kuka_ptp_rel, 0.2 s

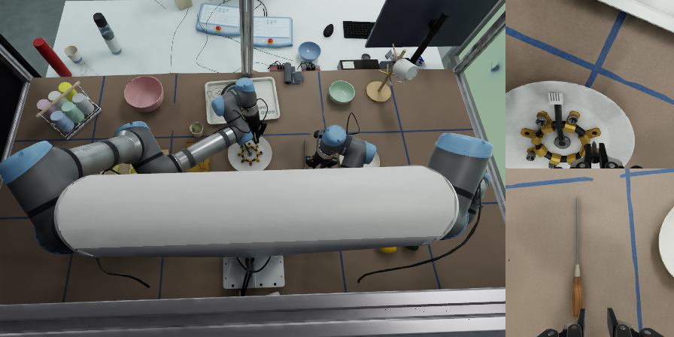R joints 34 -81 123 -92 112 70, 352 -302 142, 0 0 -100, -9 -100 0, 30. L joints -40 -159 -46 -101 -141 -81, 527 -36 79, -37 -16 -91, 40 -92 0, 12. Camera -165 23 1438, 37 -2 -93, -4 -100 1

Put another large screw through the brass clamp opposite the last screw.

L: PTP_REL {A1 0.16, A2 -0.14, A3 0.68, A4 -0.65, A5 0.11, A6 -0.25}
L: GRIP(0.0)
